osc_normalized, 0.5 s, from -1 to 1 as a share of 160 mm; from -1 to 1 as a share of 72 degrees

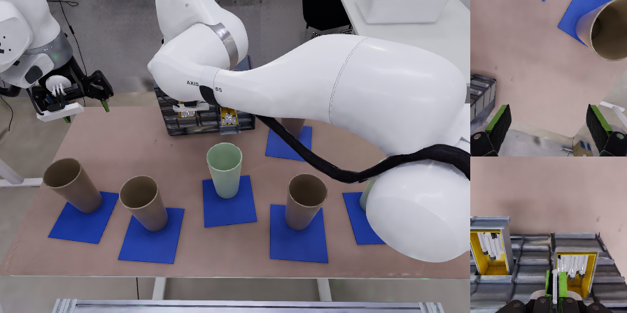R 570 127 196, 22 8 -97, -11 99 6, 8. L 482 369 247, 9 4 -99, -39 92 0, 83. Camera -2 1 717, 60 2 -80, 0 -100 -2

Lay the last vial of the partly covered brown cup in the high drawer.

[0.011, 0.127, 0.000, 0.000, 0.000, 0.000, 1.00, 0.000, 0.000, 0.000, 0.000, 0.000, 0.000, -0.99]
